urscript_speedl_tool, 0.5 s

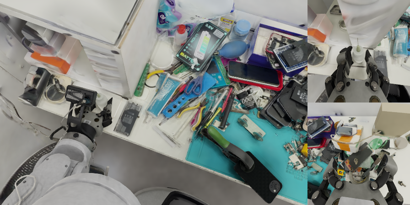R 560 566 135, 22 62 75, 95 2 -30, 121. L -150 676 240, 22 44 87, 97 1 -25, 35. Camera 725, -1 95 33, 100 1 0

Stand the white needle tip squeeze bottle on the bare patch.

speedl(in_tool([0.000, 0.000, 0.000, 0.00, 0.00, 0.00]), a=5) # right
rq_move(0) # right
speedl(in_tool([0.048, 0.002, -0.028, 0.00, 0.00, 0.00]), a=5) # left
rq_move(255) # left
